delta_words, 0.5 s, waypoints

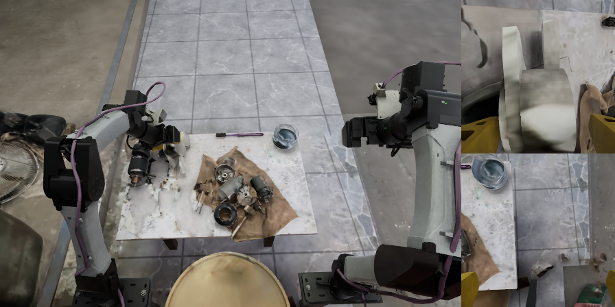R 327 533 409, 1 88 47, 100 0 0, 94. L -226 766 574, 46 85 24, 88 -47 -3, 64. Camera 846, -2 82 57, 100 2 0

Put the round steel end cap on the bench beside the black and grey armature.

L left 2 up 26 near 16 tipnear 1 ccw 1 tipleft 2 open 1
